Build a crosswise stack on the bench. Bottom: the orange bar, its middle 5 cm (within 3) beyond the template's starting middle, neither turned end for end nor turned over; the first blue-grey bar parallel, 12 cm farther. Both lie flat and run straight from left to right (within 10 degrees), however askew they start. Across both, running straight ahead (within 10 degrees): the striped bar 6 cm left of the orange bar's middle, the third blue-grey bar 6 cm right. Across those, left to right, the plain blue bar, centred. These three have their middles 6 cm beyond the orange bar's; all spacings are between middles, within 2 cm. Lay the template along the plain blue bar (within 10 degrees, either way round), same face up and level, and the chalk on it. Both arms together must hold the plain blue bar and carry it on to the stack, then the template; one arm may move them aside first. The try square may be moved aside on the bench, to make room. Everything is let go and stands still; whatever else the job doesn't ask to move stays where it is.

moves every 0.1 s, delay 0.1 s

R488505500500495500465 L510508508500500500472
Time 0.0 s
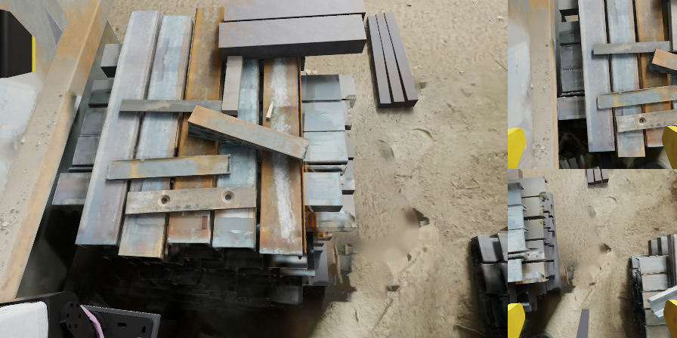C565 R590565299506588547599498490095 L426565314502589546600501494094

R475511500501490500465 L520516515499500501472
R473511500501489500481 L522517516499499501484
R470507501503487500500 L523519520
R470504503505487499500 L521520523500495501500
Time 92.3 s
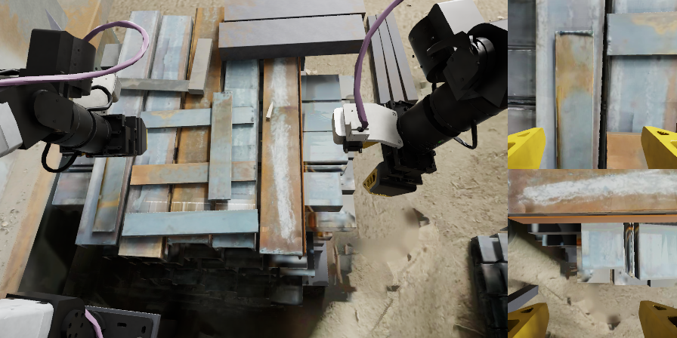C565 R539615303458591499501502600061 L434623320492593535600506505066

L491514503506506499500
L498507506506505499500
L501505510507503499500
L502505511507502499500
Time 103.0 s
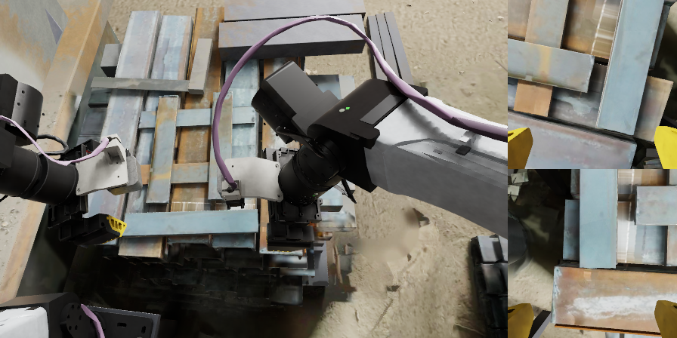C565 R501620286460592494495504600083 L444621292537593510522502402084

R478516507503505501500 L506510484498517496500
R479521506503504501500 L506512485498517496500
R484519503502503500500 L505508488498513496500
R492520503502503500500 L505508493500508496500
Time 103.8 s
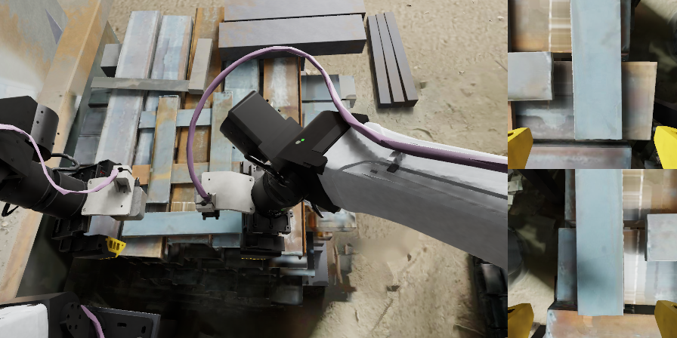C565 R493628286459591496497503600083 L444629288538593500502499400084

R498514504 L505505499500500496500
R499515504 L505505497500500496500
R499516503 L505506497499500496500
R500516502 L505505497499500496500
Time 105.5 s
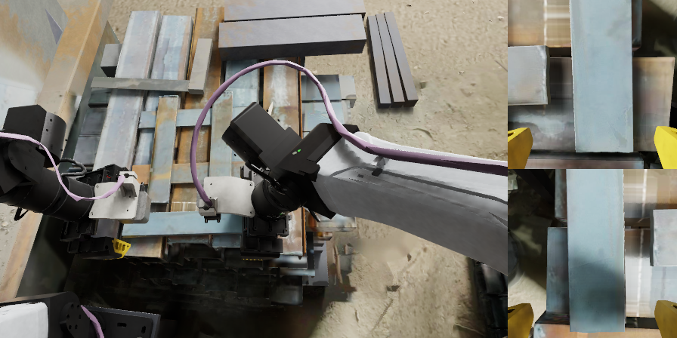C565 R493633287459591498498502600083 L444634288538593501501501400084

R500504500 L506496495498499496500
R500502500 L506496495498499496500
L505497495498500496500
L504497495498500497500
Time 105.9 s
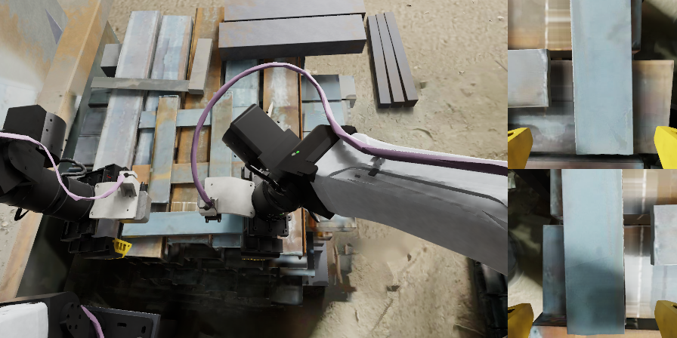C565 R493634287459591498499502600083 L444633288539592501501501400084

L502498496
L501498497
L501499497
L501499497
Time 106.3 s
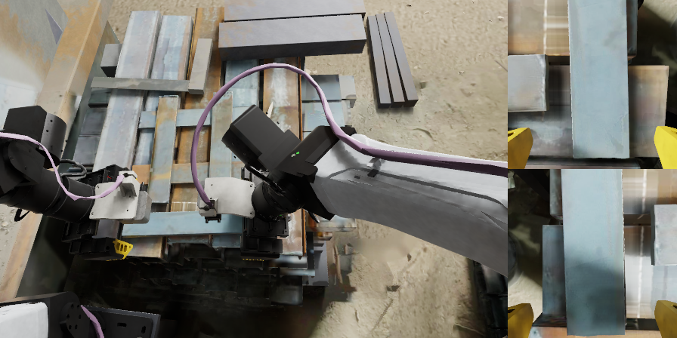C565 R493634287459591498499501600083 L445633288541591501501500400084

L500499497
L500499497
L500499497
L501499497
L501500497
L500502498
L500502498
L500502499
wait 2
L500502500
L500504500
L500503500
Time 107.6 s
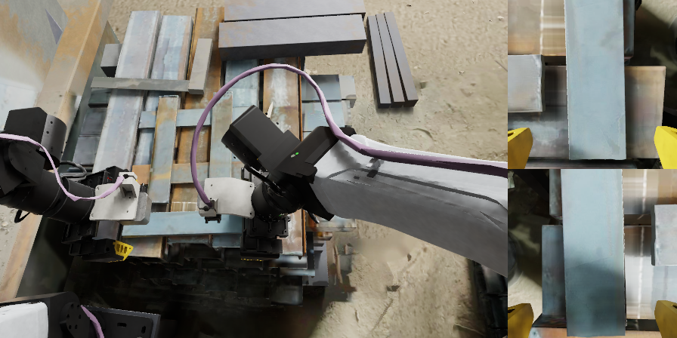C565 R493634287459591498499501600083 L445633287541591500502499400084

L500503500
L500502501
L500501502
L500501502
L500501502
L500501502
L500501502
L500501502
hold
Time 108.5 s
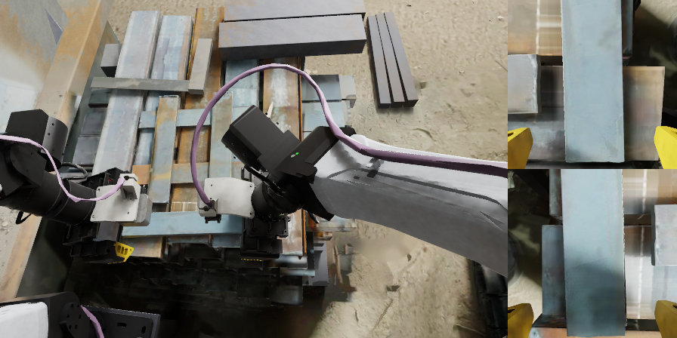C565 R493634287459591498499501600083 L445634287541591500502499400084

hold
hold
hold
hold
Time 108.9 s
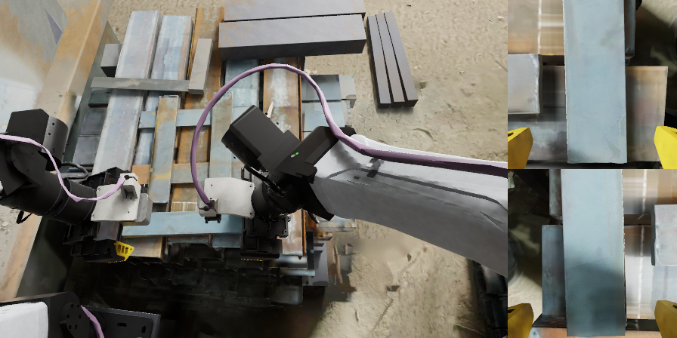C565 R493634287459591498499501600083 L445634287541591500502499400084

R500500500500500500460 L500500500500500500460
R500500500500499500460 L500500500500500500460
R500500500500500500460 L500500500500500500460
R500500500500500500460 L500500500500500500460
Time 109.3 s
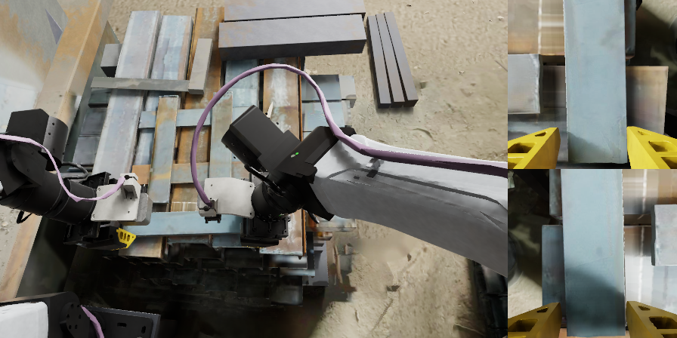C565 R493634287459591498499501600042 L445634287541591500502499400042

R500500500500499500462 L500500500500500500463
R500500500500499500462 L500500500500500500463
R500500500500499500462 L500500500500500500463
R500483496 L500482496
R500465492 L500464492
R500458505 L500457505
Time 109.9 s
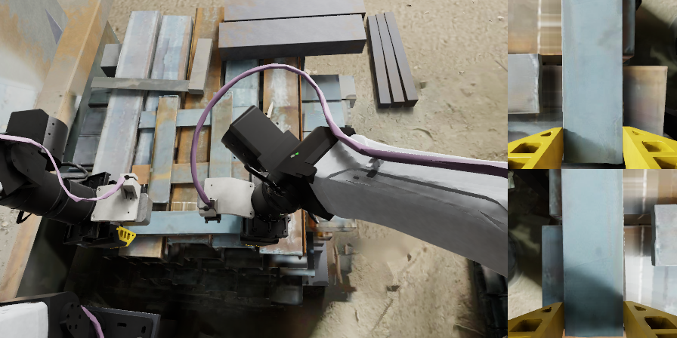C565 R493633286459591498499502600039 L444633286541591500502499400039

R500456521 L501456520
R502466527 L502466529
R502479533 L503479534
R502488536 L504489537
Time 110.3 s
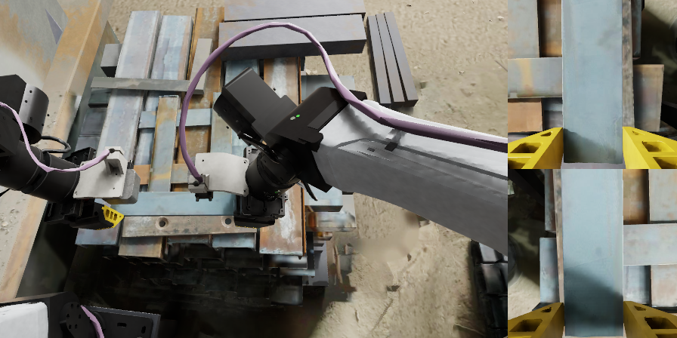C565 R492622294459591500500500600039 L444622295541591501501500400039

R501493541498497501490 L504493541
R501494532499497501490 L504494533
R501493533500497502490 L505493534500498499490
R501492535500497502490 L505492536
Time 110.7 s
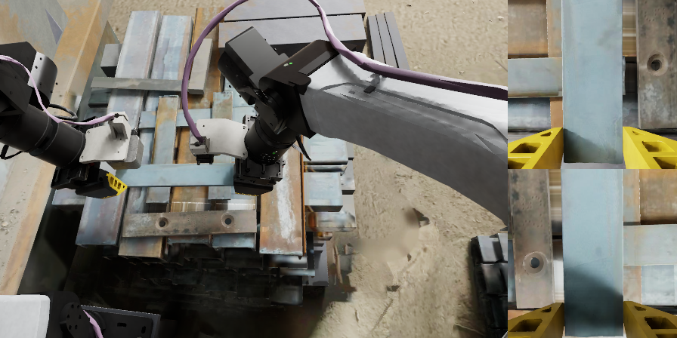C565 R492622304460591498499502600039 L443622305541591499502499400039

R501491543500497503490 L505492544
R501492533500496503490 L505492534
R501495531500496503490 L506496532
R501498531499496504490 L506500531499497499490
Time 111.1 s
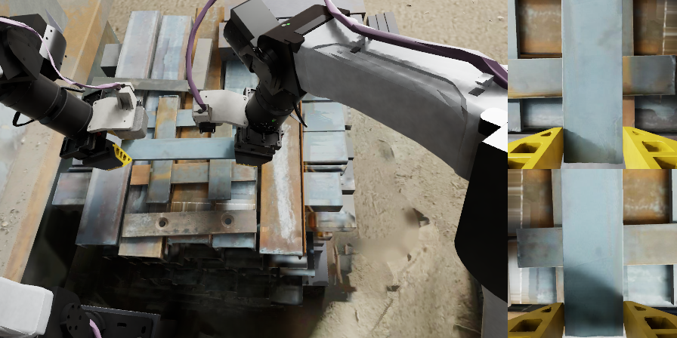C565 R492623317459591498499502600039 L443623317540591500502499400039

R500499531500496504490 L506501531
R499506520500497503490 L505508522
R498510509500497502490 L504512513
R497506504500498502490 L503507507
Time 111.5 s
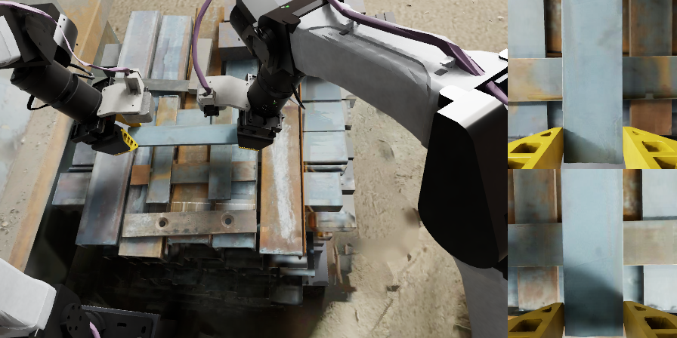C565 R492626325459591497498503600039 L443626325540592499502498400039

R498509504501499501490 L501509507501499499490
R497510501 L499510505502500499490
R497512500501500500490 L499512504
R498512499 L500511503
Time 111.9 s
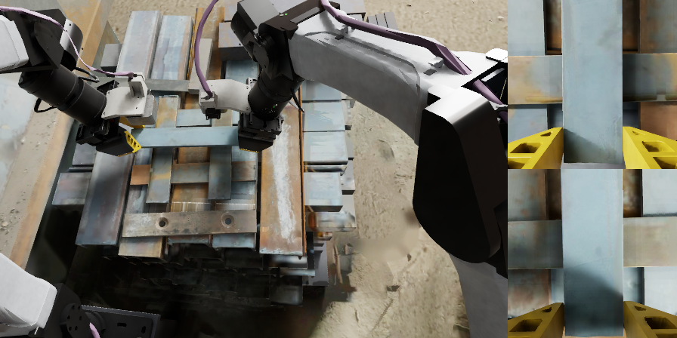C565 R492629325459591497499503600039 L443629325540592499502498400039

R499510500500500499490 L500508503
R500509500 L499505502501500500490
R501509499499499498490 L499505502
R503511498 L500505501
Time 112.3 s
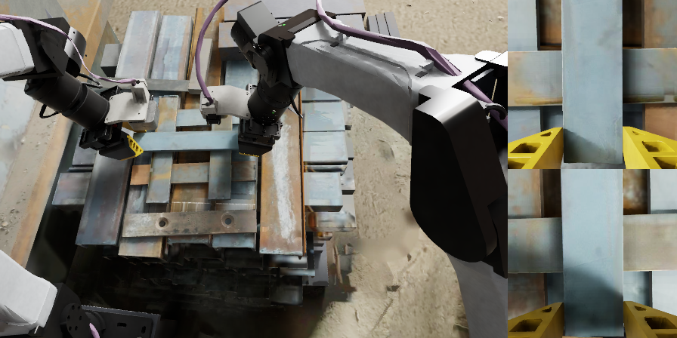C565 R492632325459591497499502600039 L443632325540591499502498400039

R503513497498499497490 L499506500499500501490
R503512497498500497490 L499506500
R503512497498500497490 L499506500
R503512498498500497490 L499506500
R503512497498499497490 L499506500
R503512498498499497490 L499506500
R503512497498499497490 L499505500
R503512498498499497490 L498505500
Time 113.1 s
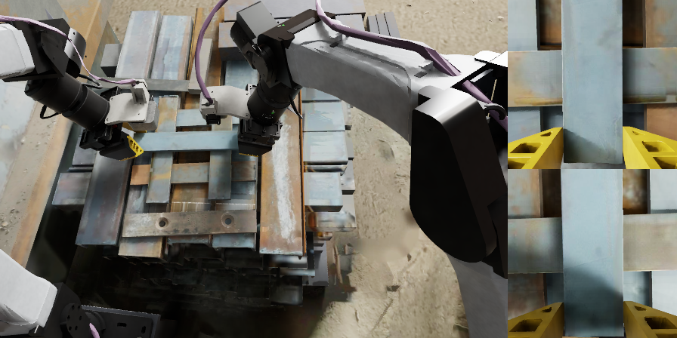C565 R492632325460591498499502600039 L443632325541591499502498400039

R503512498498499497490 L498505500
R502499499499500499514 L499498500500500501515
R501486500500500500514 L500491500500500500515
R501472500500500500513 L500475500500500500514
R500457500 L500459499
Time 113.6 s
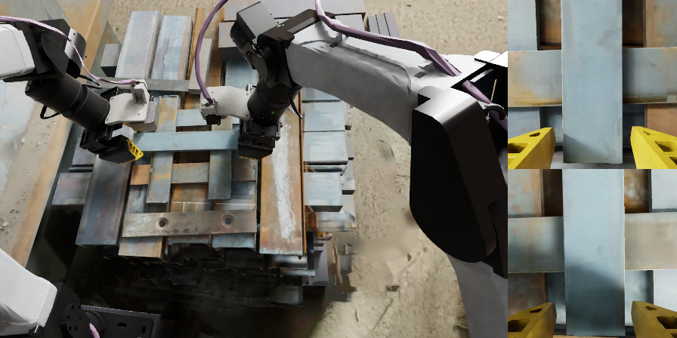C565 R492632325460592497499503600051 L443632325541591499502498400052

R499454488501500501515 L500452488500500500514
R500460472500500501515 L501452473500500500514
R502468465499499500508 L501459466499500500508
R502473461 L501472458
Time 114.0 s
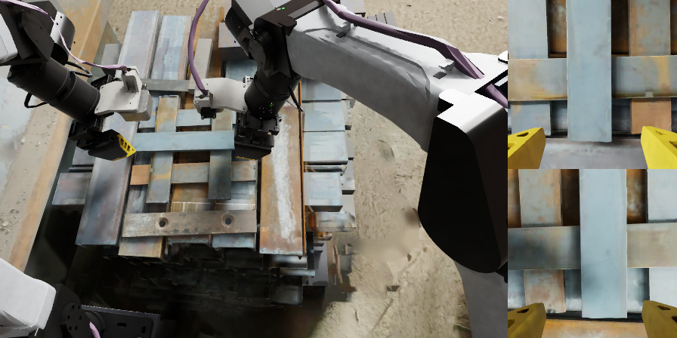C565 R491625321461592496499504600066 L443623324541591500502499400066

R501477463 L501484452
R502482462 L500490450
R499481463502502503500 L500488451
R496479465503502505500 L499488454
